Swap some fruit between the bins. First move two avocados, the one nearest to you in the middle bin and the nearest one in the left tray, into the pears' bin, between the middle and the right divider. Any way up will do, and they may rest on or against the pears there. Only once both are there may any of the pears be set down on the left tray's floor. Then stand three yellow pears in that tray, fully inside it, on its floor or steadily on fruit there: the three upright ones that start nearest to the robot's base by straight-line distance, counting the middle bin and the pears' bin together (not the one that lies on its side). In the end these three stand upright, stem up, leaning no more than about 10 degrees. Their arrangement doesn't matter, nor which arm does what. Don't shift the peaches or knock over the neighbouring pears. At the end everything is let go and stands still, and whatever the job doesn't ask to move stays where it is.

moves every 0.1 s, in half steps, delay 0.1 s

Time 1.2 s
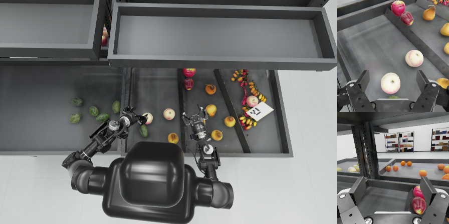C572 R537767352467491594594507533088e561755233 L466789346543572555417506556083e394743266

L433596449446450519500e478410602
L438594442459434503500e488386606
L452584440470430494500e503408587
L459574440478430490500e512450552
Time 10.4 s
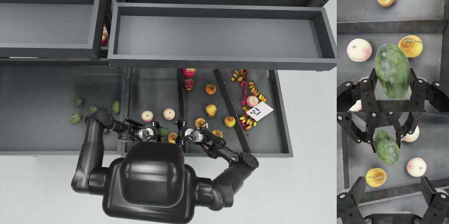C572 R511794319456585528504471596088e591730266 L497811319541588524491478597056e428709311

R467560506497494493500e460502543 L509490501504514505490
R472548510e472496534 L504496505e491506499
R484538513 Le485514497
R480534508
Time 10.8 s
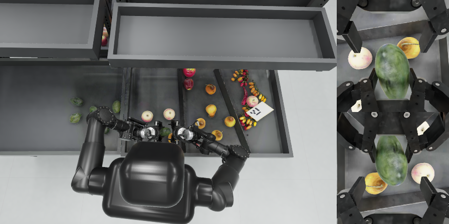C572 R505805320459588525499472596088e584731274 L499810319541588523501475597056e430707311

R488520504500500500460
R494508498499500502460e496488517
R498502499499500502460e501484516
R505500503501498498460 Le491506499
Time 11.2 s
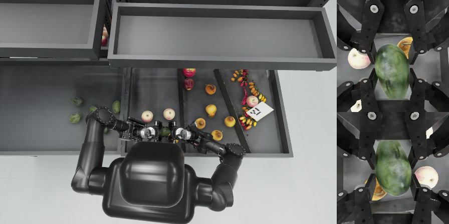C572 R502808321458587524499473596057e581732275 L499810319541588522500475597056e429708311

R503502499499500497460 Le491506499
R501502498499500497460
R501502498500500500460
hold
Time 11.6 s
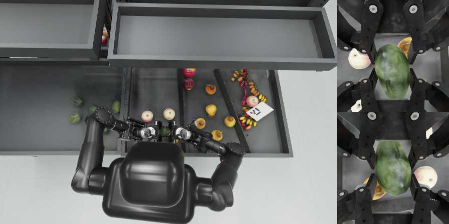C572 R502808321459588524498473596056e581731276 L499810320541588523500475597056e428709311

hold
hold
hold
hold
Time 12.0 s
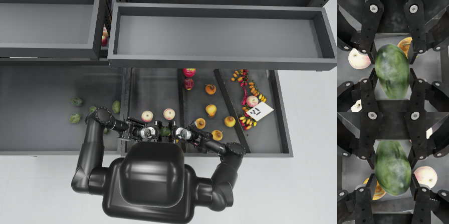C572 R502808321458588524498472596056e581731276 L499810320541588523500475597057e428709311

L500498500501500498532
L500498500501500498532
L487472494500500500527
R496496502e498488513 L475448483500500500509
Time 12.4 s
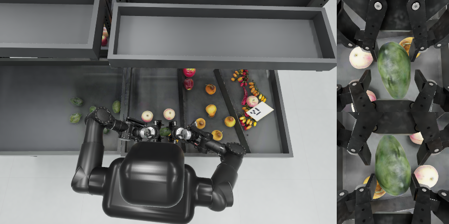C572 R503809321459588524498473596056e582731276 L498809319541588523500475597082e426708311

R514494497497512505490e516488499 L440444488499486497500e425470497
R534490497493524507490 L410454489499472494500
R551494486488538511490 L384494492496456492500
R557496484487544515490 L379524496494448491500
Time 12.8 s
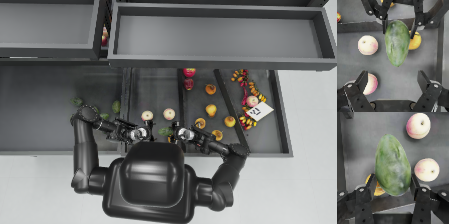C572 R508808321459587526511476597056e585730273 L485799318541587529486475596087e412704309

R565506479484548516490 L369544497490444493500
R567512481483552517490 L370546498491444492500e405538434
R567520481483552517490 L369546499493442493500e410536426
R564526481483552517490e527500441 L369544499494442491500
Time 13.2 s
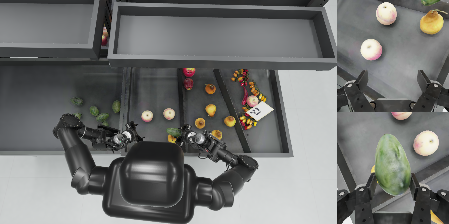C572 R522809318459586531546489588056e593732260 L460806319534586540449481584087e393709299

R561532482483552517490e519500448 L371544501494442491500
R563540483484552516490 L368544501493442493500
R560550483483552517490 L372542502493444493500
R557556484483552517490 L371542503496444492500e460510441
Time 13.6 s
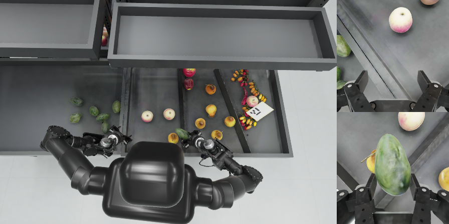C572 R535816314461584537575506566056e596733248 L435814321522585547418489557087e382712287

R559566485481552516490 L371542503496444492496e467512443
R557572484483552517490 L367544498494442491500
R545576487486540513490 L375542501496446492500
R530578489490528508490 L380540502495448494500
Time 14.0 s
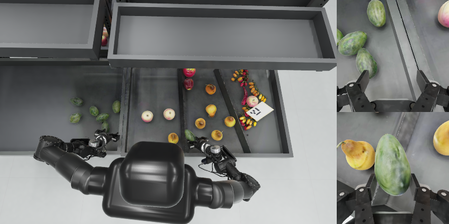C572 R547830311465585540591521536056e593738241 L410823322508586550402497520084e376714277

R511562498497514505490 L414548501496462495500
R503550499498506503490 L443554502499476497500
R498540503 L481536496498490499500
R497536505 L493512495
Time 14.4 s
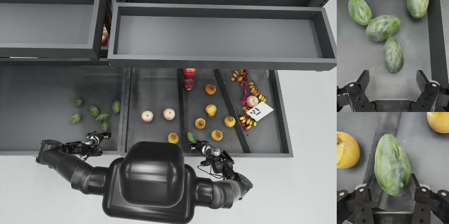C572 R550842310466585540593525527056e588743242 L394832323499587549400500497083e376718274

R497520505
R498506503
R497498505
R497498505
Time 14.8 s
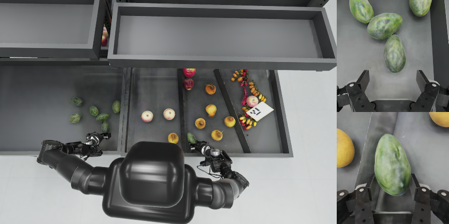C572 R550846310466585540593525526056e585745244 L393832322498587549400500496083e377719274

R497498505
R497498505
R497498505
R498498503
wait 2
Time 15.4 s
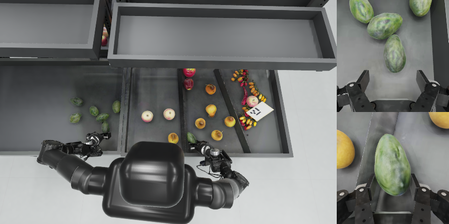C572 R550845310466585540593525526056e585745244 L393832322498587549400500496083e377719275

hold
R500500500501500498517 L500526517
R500500500501500498517 L499552533
R499500497500500500515 L501558537
R501502496 L499556533
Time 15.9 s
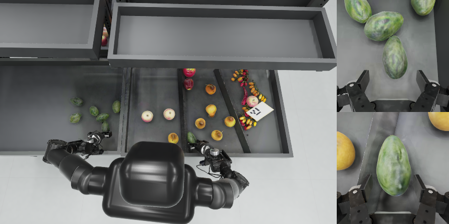C572 R550845311466585541593525526069e585745244 L393839326498587549400500496083e381725276

L501546527
L498538523
L499520512500500500460
L499504504500500500460
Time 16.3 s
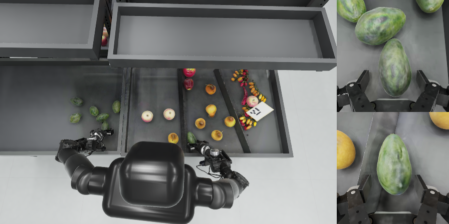C572 R550845310466585541593525526071e585745244 L393848332498587549400500496072e388733277

L500496500500500500460
L500496500500500500460
R508482491 L499494502500500500460
R514464483 L498492503500500500460
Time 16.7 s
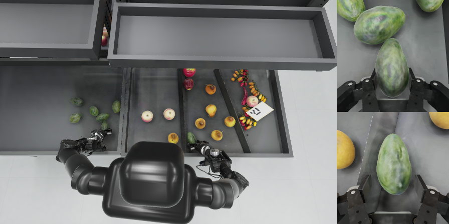C572 R550845310466585541593525526071e586744243 L393847331498587549400500496052e388732278

R519452476500498500500 L498462503502500501460
R517444475501494498500 L501434503
R500434483506480495500 L523410502502512501490
R478428490510468492500 L549400500503524502490
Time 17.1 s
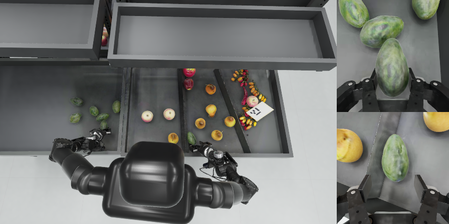C572 R553835306465585541592523531071e593738238 L394839331498587549400499497052e383726278

R457436502514460490500 L587420497506540502490e472452498
R450446512515456489500 L614446494508550506490e492480502
R446450519517456490505 L629466489507554505490
R446450519517456490505 L633474487507556505490
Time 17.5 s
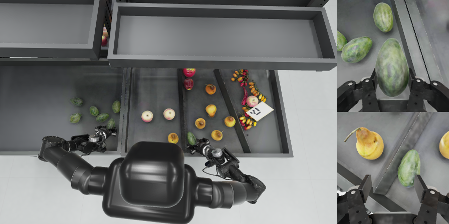C572 R544822307460583538581512557072e598732240 L413825329510585551404495527052e379717279

R444452517515456489505 L632476489507556507490
R445450520515456489500 L633476487507558507490
R445450520515456489500 L634474488508558506490
R445450520518456488500 L632476489508558506490e534516531
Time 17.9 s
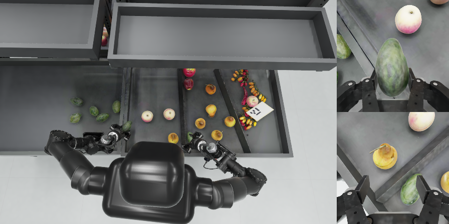C572 R533813310456583534560499580077e599730248 L439820326526584548423488563052e384719286

R445450520518454488500 L634476488507558505490e542518531
R443450519515454489500 L633474490507556505490
R444450522517456490505 L636472490508556506490
R442450521517456490505 L634474488508558506490
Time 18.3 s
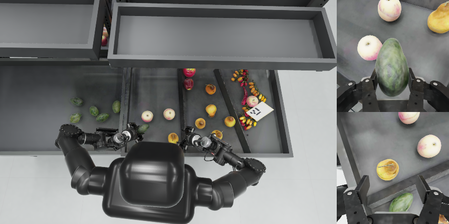C572 R521803314453583528530485594078e598726260 L466816323540584538455482587052e393721293

R438464520515458489505 L623478490508554506490
R431478525517458490500 L611478494507550507490
R441514525510474492500 L587482494505540506490e563494529
R455540523505490496500e450512544 L569484499507530505490e550496520
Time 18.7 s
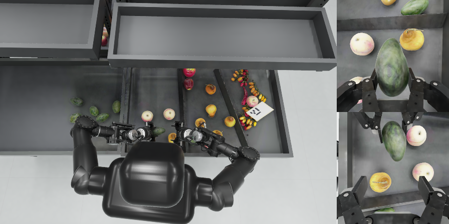C572 R508798318451584524501474596083e592724272 L490812320548584525491477597052e408720303

R466548513e461514529 L535494502503514502490
R475540512 L515496503
R479532510
R483530507
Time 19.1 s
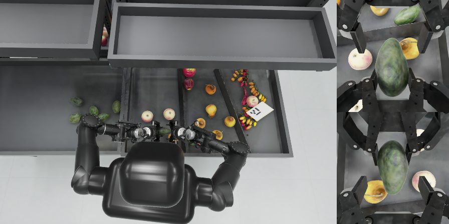C572 R501806321451584524498472596083e584727277 L496811320549584522500475597052e413719305

R491520503498500499460
R497508501498500499460
R500502500500500500460
R502500501500500500460
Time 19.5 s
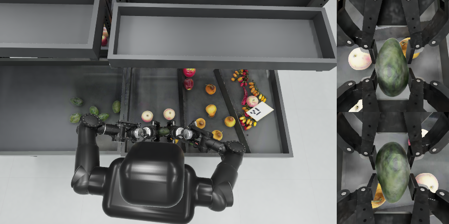C572 R500809321451584523498472596051e581729278 L496811320549584522500475597052e413719305

R500502500500500500460
R500502500500500500460
R501502498500500500512
R501500498500500500512
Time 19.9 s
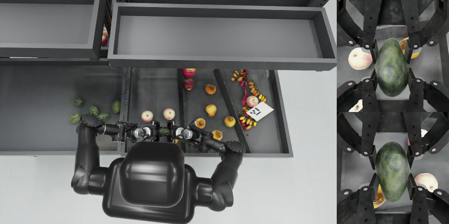C572 R500809321451584523498472596048e581729278 L496811320549584522500475597052e413719305

R501500498500500500510
R502500501
hold
hold
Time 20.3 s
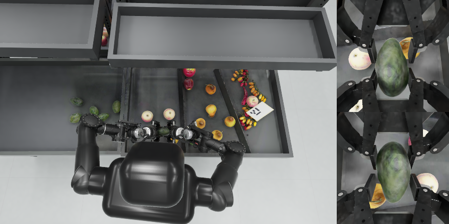C572 R500809321451584523498472596058e581729278 L496811320549584522500475597052e413719305

hold
R499504502
R498510503
R496510502
R497506501
R497502501500500500460
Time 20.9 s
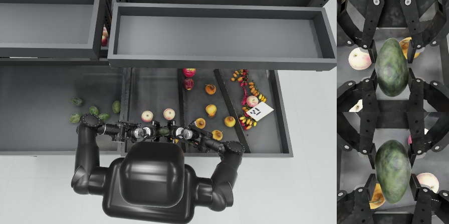C572 R500810322451584523499472596058e580730278 L496811320549584522500475597052e413719305

R498500499500500500460
R498500499498500499460
R498500499498500499460
R498500499500500500460
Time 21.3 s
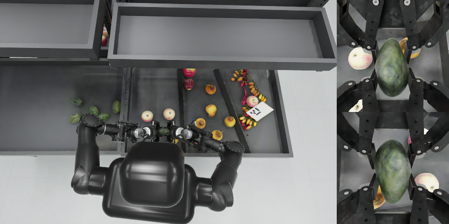C572 R500810322451584523498472596048e580730278 L496811320549585522500475597052e413719305

R500500500499500502460
hold
hold
hold
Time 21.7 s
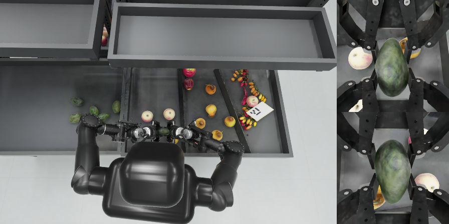C572 R499811322451584523498473596048e580730278 L496811320549585522500475597052e413719305

hold
L500498500501500498507
L497498501
L494498501
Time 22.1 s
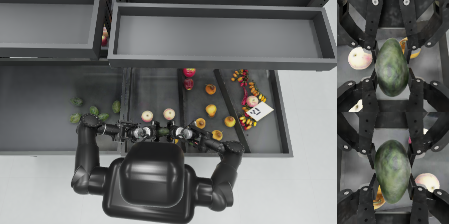C572 R499810322451584523499473596048e580730278 L496811320549584522500475597052e413719305

L492500502
L493500500
L494502501
L494502501
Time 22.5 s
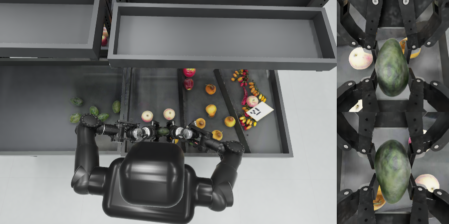C572 R499810322450584523499473596048e580730278 L495810320550584522500474597052e412719305

R503502499 L494502501
L496502502
L496502502
L496502502
L496502502
L497502501
L497502501
L497502501
L497502501
hold
L497502501499500502535
L497500501499500502535
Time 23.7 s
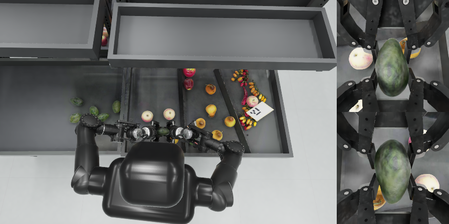C572 R499810322451584523499473596048e580730278 L495811320550584522500474597057e412719305

L486476493500500500525
R494496501 L477454484498500499507
R523504499498512503490 L467436484499500494500
R554512496495524504490 L466428486501502491500
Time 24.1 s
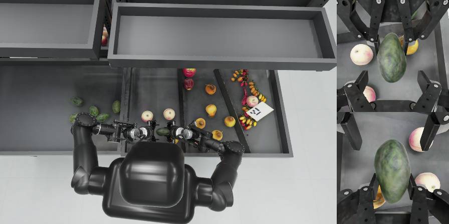C572 R501811322451584523500473596048e581730277 L491805318549584522500475597087e407715304

R587522490491538503490 L470440487501502491500
R601526487488546506490 L478452490501504488500
R615530485487550508490 L490474493500502493500
R619530483487552508490 L495492497
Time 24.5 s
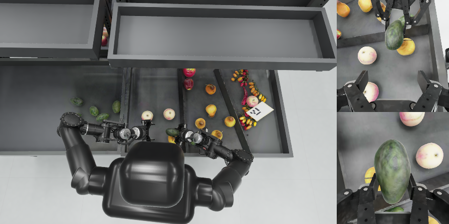C572 R519815320456584531527480594048e590731266 L485795316555581522500474597087e398708302

R621530484488552506490 L505498496
R620532485488552506490 L504498498
R622532485487554505490 L504498498
R624532486487554505490 L504498498
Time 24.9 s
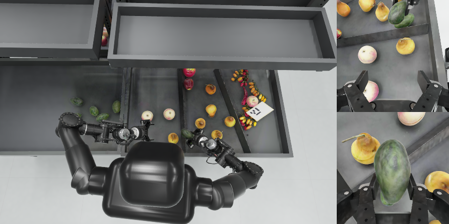C572 R546822317466586539565491576048e598730252 L485794315555581522500474597087e397707302

R613546488489548505490 L503498499
R604560490491544506490
R567568491492528504490
R535572495496516502490 Le505492506
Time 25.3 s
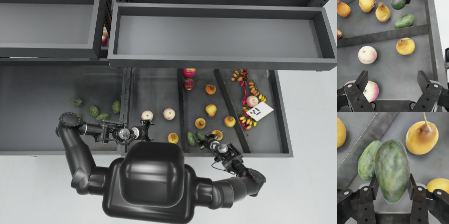C572 R566832315474587542583498555048e598732247 L485794315555581522500474597087e397707302

R507560500499506502490 Le505492506
R500548500
R497538505
R497534505
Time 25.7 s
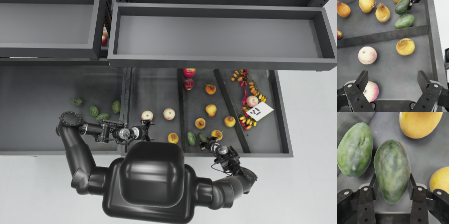C572 R569843314476588542586499551048e592738249 L485794315555581521500474597087e397707302

R497518505500500500517
R498506503500500500517
R495500504502500501515
R496498502
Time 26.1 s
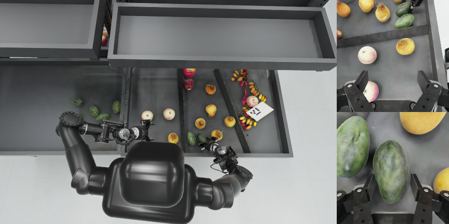C572 R569847314476588541586499551062e589740250 L485794315555581521500474597087e397707302

R496498502
hold
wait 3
R506480492
R511458481
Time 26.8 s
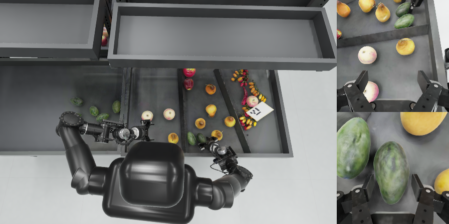C572 R568846314475587542586499552063e590739250 L485794315555581521500474597087e397706302

R527446472498504499500
R530440470500508500500
R555436480503524499510e541456441
R575436486502538501510
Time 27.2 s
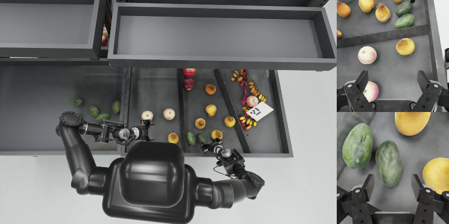C572 R574835310478587544588499547065e598732242 L485794315555581521500474597087e397706302

R584448495502546501521
R581462502502546501516
R561494503502536501510
R545518502500526500500
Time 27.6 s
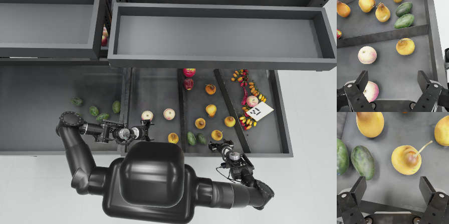C572 R589825310492586551598499518086e603726234 L485794315555581521500474597087e397706302

R523520499500514500500
R507506500
hold
hold
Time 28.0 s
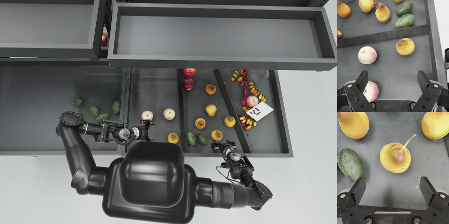C572 R594828310496586551600499509087e601728234 L485794315555581521500474597087e397706302

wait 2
R496522512
R496544524
R495556535
R497558539
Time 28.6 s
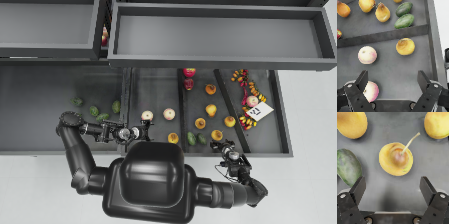C572 R593834313496586551600499509087e598733237 L485794315555581521500474597087e397706302

R495548535
R497540529
R500534524
R500530522
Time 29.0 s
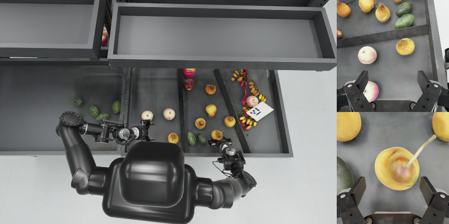C572 R593843319496586551600499509087e591740245 L485794315555581521500474597087e397706302

R498514513500500500460
R499500504500500500460
R500496500500500500460
R501498498498500499460
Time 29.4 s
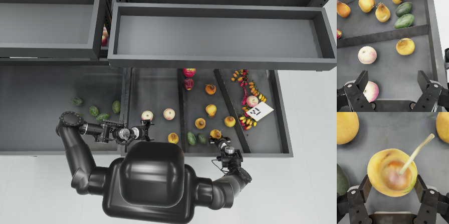C572 R592845321496586552600500509071e587742249 L485794315555581521500474597087e397706302

R503496499498500499460
R503494499500500500460
R503462499
R501432498
